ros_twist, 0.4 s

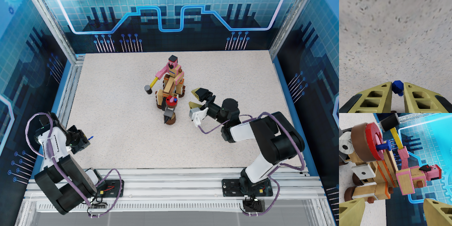R 348 -90 157, 64 76 -7, 22 -10 97, 64. L 190 375 74, 31 -17 -93, 79 59 16, 12. Camera -165 -2 933, 49 1 -87, -1 -100 -2

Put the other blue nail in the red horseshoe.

right_twist: {linear: {x: 0.000, y: 0.000, z: 0.000}, angular: {x: 0.00, y: 0.00, z: 0.00}}
right_gripper: {position: 0.064}
left_twist: {linear: {x: 0.055, y: -0.033, z: 0.015}, angular: {x: 0.27, y: -0.16, z: -0.60}}
left_gripper: {position: 0.009}
